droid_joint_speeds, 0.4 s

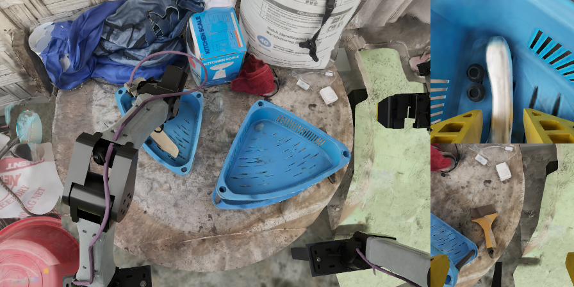R joints -13 77 96 -82 -5 -10, 277 -362 302, 46 -2 -89, -4 -100 0, 94. L joints -24 128 92 -43 -28 -56, 447 190 17, 35 35 -87, 58 -81 -10, 33. Camera 65 92 832, 32 -10 -94, -12 -99 7

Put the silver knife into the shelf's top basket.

[0.00, 0.00, 0.00, 0.00, 0.00, 0.00, 0.00, 0.00, 0.00, 0.00, 0.01, 0.00, 0.00, 0.70]
